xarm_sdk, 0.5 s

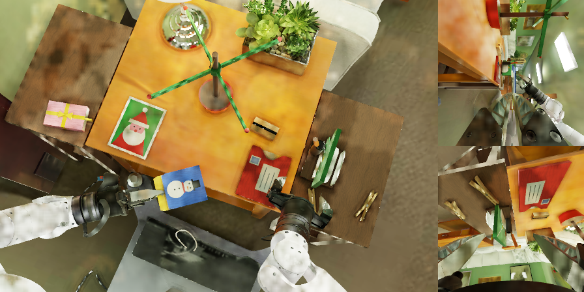R 455 -195 153, 70 -1 -71, 9 99 8, 106. L 300 147 94, 58 -82 0, 0 0 100, 2. Camera 224 -60 1336, 20 9 -98, 39 -92 0
right.set_servo_cartesian([454.6, -194.7, 153.2, 173.7, 44.3, 170.3])
right.set_gripper_position(828)
left.set_servo_cartesian([299.8, 146.6, 93.7, 89.9, 0.3, 35.4])
left.set_gripper_position(12)

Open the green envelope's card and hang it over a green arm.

right.set_servo_cartesian([424.4, -122.2, 161.7, 168.7, 33.5, 158.7])
right.set_gripper_position(847)
left.set_servo_cartesian([299.4, 146.5, 93.4, 89.9, 0.3, 35.2])
left.set_gripper_position(0)
